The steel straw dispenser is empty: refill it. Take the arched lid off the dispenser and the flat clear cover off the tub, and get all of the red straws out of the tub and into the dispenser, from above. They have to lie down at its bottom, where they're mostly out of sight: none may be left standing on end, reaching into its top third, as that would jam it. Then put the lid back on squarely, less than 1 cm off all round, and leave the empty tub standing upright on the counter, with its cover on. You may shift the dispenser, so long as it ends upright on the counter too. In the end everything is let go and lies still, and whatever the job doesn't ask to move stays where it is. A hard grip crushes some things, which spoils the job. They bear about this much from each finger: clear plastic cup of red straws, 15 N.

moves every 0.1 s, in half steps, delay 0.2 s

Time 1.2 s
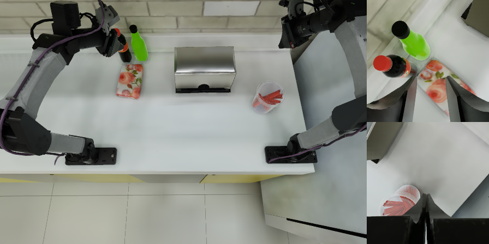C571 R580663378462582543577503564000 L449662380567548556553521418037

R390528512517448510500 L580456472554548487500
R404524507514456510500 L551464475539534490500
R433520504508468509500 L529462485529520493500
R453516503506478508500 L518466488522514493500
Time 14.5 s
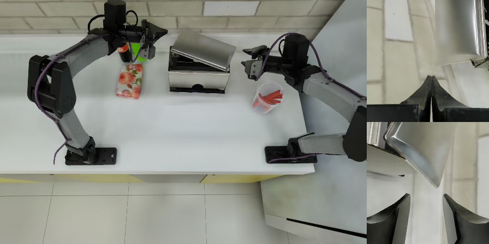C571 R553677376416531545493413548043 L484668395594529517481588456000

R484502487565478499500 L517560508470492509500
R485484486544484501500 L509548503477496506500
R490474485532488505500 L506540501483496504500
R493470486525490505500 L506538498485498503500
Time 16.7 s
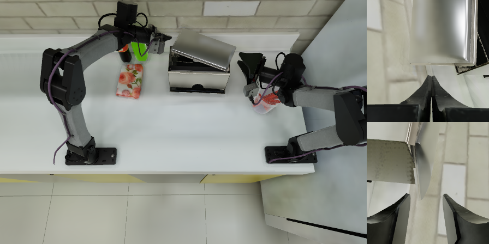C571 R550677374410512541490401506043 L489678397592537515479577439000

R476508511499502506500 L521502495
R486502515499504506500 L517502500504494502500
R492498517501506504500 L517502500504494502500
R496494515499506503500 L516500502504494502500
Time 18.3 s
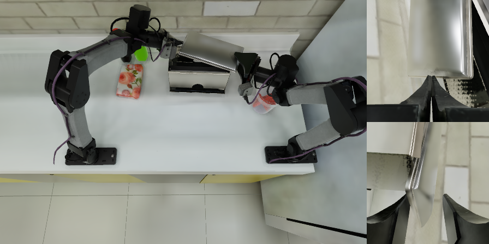C571 R547680376410510542492401507043 L499678392592537514479576439000

L496496508
L498496504
L499494503
L501496502
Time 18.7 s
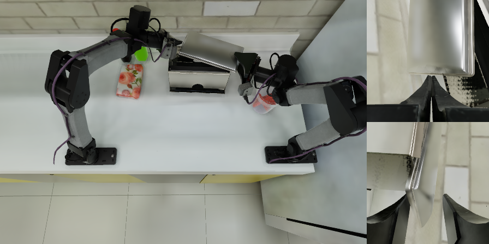C571 R547680376410510542492401507043 L498679393591538516479577439000

L501496502
L500494500
L500496500
L500496500
L502496499
L502496499
L502496499
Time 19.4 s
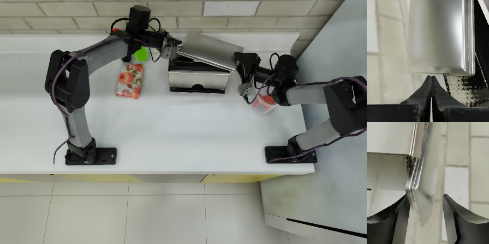C571 R547680376410510542492401507043 L498679393591538516479577440000

hold
R501494502504500502460
R502490503505500504460
R505488504504500507477 L495496503
R506494501503498508479 L491496504
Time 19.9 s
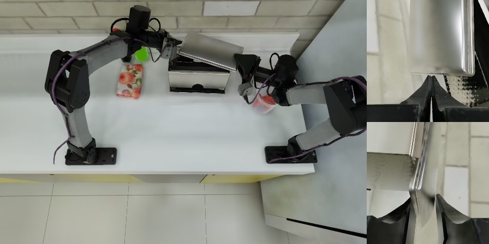C571 R547679377410509542493400505023 L498679393591538516479577440000

R502498499500496507479 L478494507
R501502494499496506480 L467490512
R500496493498496504490 L452480515502504496500
R502490492498496504490 L445470515507506493500
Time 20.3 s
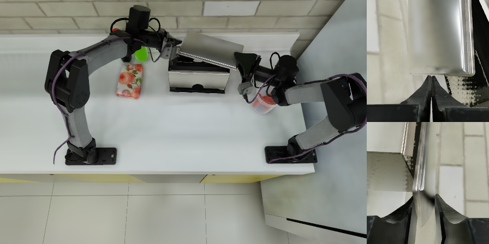C571 R547678377409505542496400504021 L497679394591537517479578441000

R502474492497494507490 L450458498520514487540
R503458491501494509490 L459448479534522482540
R502440489502490511490 L469442454546528476540
R502428484506488513490 L475434442557532471513
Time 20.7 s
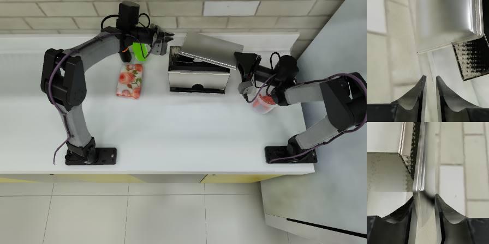C571 R547677378409504542498400506021 L488677398593533517481582446039

R498428482508480512490 L479432437561532468507
R495430479511474512490 L483430439561530468500
R493436478511466512490 L494434431556530469500
R493440476512462511490 L506436423554528468500
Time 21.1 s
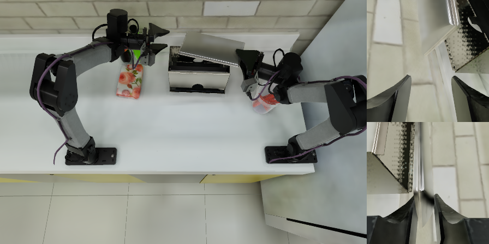C571 R547672377407500537502400506020 L484673389598518511486594468052

R493444478514462510490 L510444423546526471500
R494456480513464508490 L509450424540522473500
R492466481509472506490 L504460442527516479500
R492472484508478504490 L500472454519512485500
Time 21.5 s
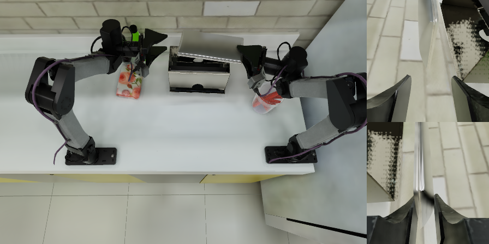C571 R546666376403495522507400505020 L484669381600504503496599490052

R494476487509486503490 L499478470510506490500
R499480491508492502490 L497488478504504495500
R501484494507496503490 L498496482
R502484496506498501490 L499500484
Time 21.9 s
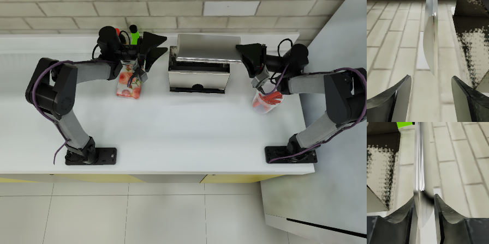C571 R545665374401493513508400505020 L484666377600498500502600499052

R503484498506498501490 L499502484
R503488501 L499502484
R503488501 L498500487
R502492499 L500496490
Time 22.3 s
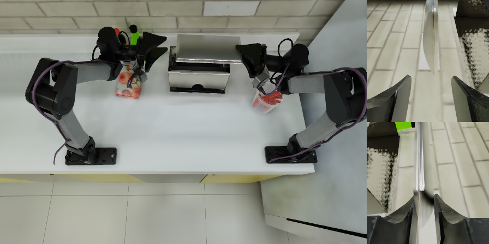C571 R545664374401493512508400504020 L483666377600498499502600498052

R502494499 L501494494
R502494499 L502498496
R502496499
R502496499
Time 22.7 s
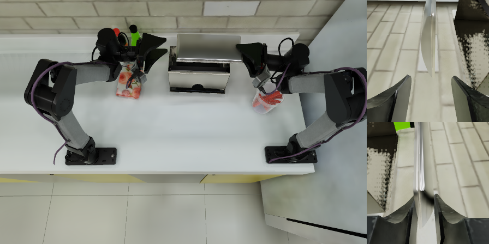C571 R545663374401493512508400503020 L484665375600497499503600498052

R502496499
R499496498
R499496498
R499496498
R499496498
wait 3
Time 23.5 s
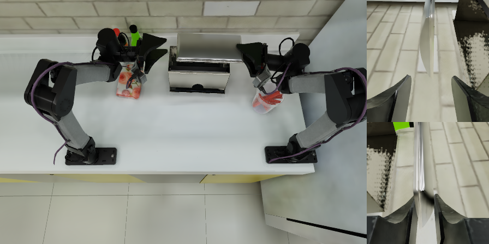C571 R545663374401492512508400503020 L484665375600498498502600497052

hold
L510502500
L522502500497500502500
L537498501
L549494505498496504500
L553488515501494504500
